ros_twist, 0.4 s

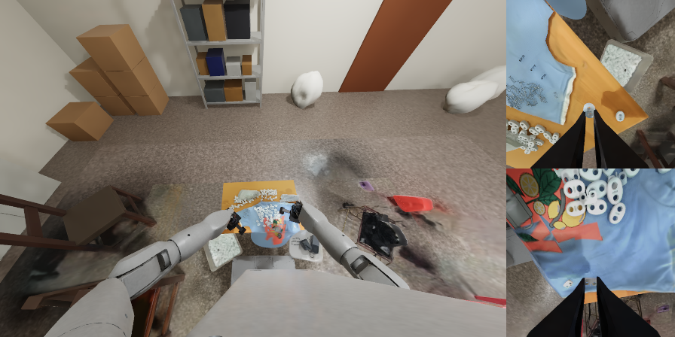R 402 -203 38, -5 2 -100, 95 -30 -6, 16. L 368 204 47, 0 -2 -100, -75 67 -2, 11. Base. Camera 163 60 1072, 54 1 -84, 0 -100 -2

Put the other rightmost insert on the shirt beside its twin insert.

right_twist: {linear: {x: -0.004, y: -0.014, z: -0.023}, angular: {x: -0.01, y: 0.01, z: 0.00}}
right_gripper: {position: 0.011}
left_twist: {linear: {x: -0.024, y: 0.057, z: -0.016}, angular: {x: -0.01, y: 0.00, z: -0.16}}
left_gripper: {position: 0.006}
cmd_vel: {linear: {x: 0.000, y: 0.000}, angular: {z: 0.000}}
